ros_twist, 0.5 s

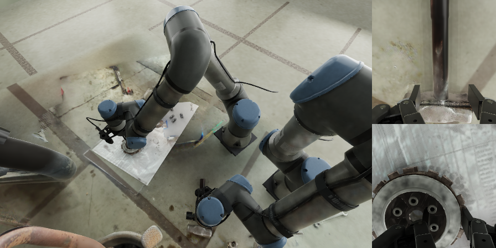R 456 -528 29, -1 1 -100, 14 -99 -1, 39. L 384 24 62, 0 0 -100, -73 68 0, 60. Camera 472 21 941, -32 -41 -86, -79 61 0

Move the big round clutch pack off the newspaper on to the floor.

right_twist: {linear: {x: 0.005, y: -0.024, z: 0.063}, angular: {x: 0.00, y: 0.00, z: 0.03}}
right_gripper: {position: 0.000}
left_twist: {linear: {x: 0.000, y: 0.000, z: 0.000}, angular: {x: 0.00, y: 0.00, z: 0.00}}
left_gripper: {position: 0.060}
